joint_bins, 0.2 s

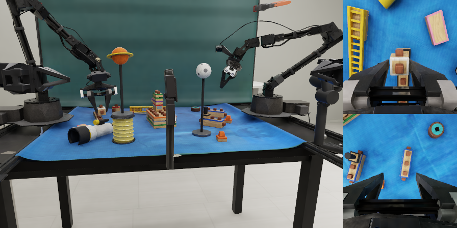R joints -24 -51 62 -2 49 2, 87 -290 163, 22 45 -86, 91 -42 1, 56. L joints 27 -11 55 -20 49 117, 50 258 63, -24 -11 -97, -24 97 -5, 31. Camera -979 107 274, 96 -14 -22, -15 -99 0

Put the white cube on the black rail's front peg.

128 128 128 128 128 128 254 128 129 128 127 128 129 92
